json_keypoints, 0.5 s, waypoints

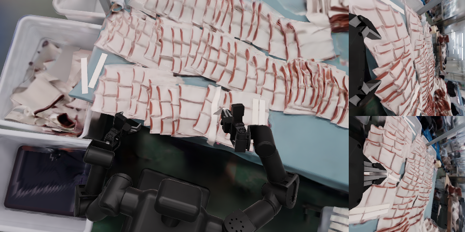R 486 -106 297, 62 33 -71, 43 -90 -5, 9. L 355 331 141, 78 -20 -59, -26 -97 -2, 107. Camera 151 39 1454, 21 6 -98, 31 -95 0
{"right": {"points": [410.9, -146.5, 381.8, 479.5, -93.4, 297.7, 491.7, -119.3, 296.2]}, "left": {"points": [261.2, 354.7, 211.7, 338.6, 269.6, 139.9, 371.5, 391.8, 142.1]}}

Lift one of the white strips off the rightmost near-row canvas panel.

{"right": {"points": [378.1, 5.2, 400.4, 439.2, 64.4, 315.2, 451.0, 48.2, 314.7]}, "left": {"points": [263.9, 354.2, 218.1, 339.4, 265.4, 148.8, 376.4, 386.5, 149.4]}}
